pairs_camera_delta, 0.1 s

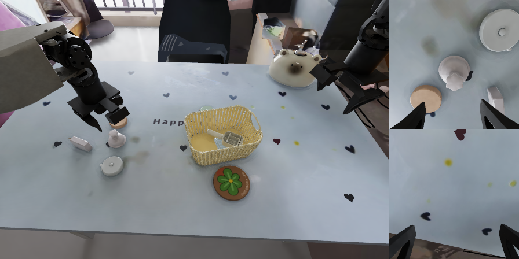R 355 -81 489, 0 63 78, -28 -75 60, 89. L -240 -23 530, 0 62 79, -62 62 -48, 56. Base. Head 0 51. Camera 492, 0 -63 -78

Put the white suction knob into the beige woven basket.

R: position x=+0 y=+0 z=+0 rotation rx=+0.0 ry=+0.0 rz=+0.1 | L: position x=-3 y=+17 z=+19 rotation rx=-0.4 ry=-0.1 rz=+0.1 grip=+1 | base forward=+0 left=+0 turn_left=+0.0
